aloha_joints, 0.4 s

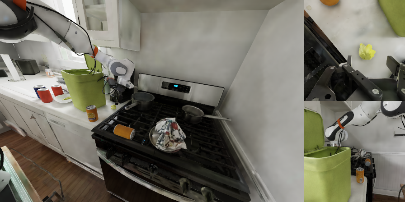R joints -1 30 -10 -92 17 104 13, 610 -44 71, -24 27 -93, 52 85 11, 74. Camera 139 -589 438, 82 37 -44, 46 -88 10
[-0.018, 0.517, -0.175, -1.604, 0.300, 1.822, 0.233, 0.83]

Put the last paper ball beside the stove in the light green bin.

[-0.007, 0.557, -0.164, -1.664, 0.321, 1.915, 0.211, 0.83]
